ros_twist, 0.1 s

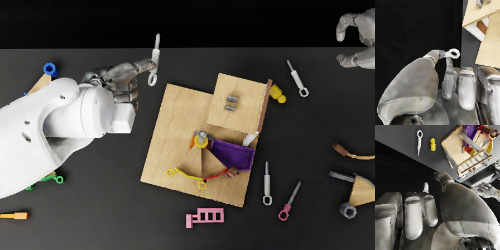R 583 -268 250, 2 26 -97, -100 6 0, 30, tips -50 -75 196, -46 -112 196, -26 -77 96, -8 -80 90, 10 -86 79. L 534 108 262, 42 -85 -31, 7 37 -93, 9, tips -43 86 189, -42 103 190, -25 79 99, -6 81 93, 14 87 84. Camera 260 33 1030, 20 0 -98, 2 -100 0

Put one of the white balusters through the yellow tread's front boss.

right_twist: {linear: {x: 0.000, y: 0.000, z: 0.000}, angular: {x: 0.00, y: 0.00, z: 0.00}}
right_gripper: {position: 0.031}
right_thumb: {thumb_x: 0.000, thumb_y: 0.000, thumb_z: 0.000}
right_index: {index_x: 0.000, index_y: 0.000, index_z: 0.000}
right_middle: {middle_x: 0.000, middle_y: 0.000, middle_z: 0.000}
right_ring: {ring_x: 0.000, ring_y: 0.000, ring_z: 0.000}
right_little: {little_x: 0.000, little_y: 0.000, little_z: 0.000}
left_twist: {linear: {x: -0.135, y: -0.035, z: 0.011}, angular: {x: -0.33, y: 0.74, z: 0.29}}
left_gripper: {position: 0.000}
left_thumb: {thumb_x: 0.000, thumb_y: 0.000, thumb_z: 0.000}
left_index: {index_x: 0.000, index_y: 0.000, index_z: 0.000}
left_middle: {middle_x: 0.000, middle_y: 0.000, middle_z: 0.000}
left_ring: {ring_x: 0.000, ring_y: 0.000, ring_z: 0.000}
left_little: {little_x: 0.000, little_y: 0.000, little_z: 0.000}
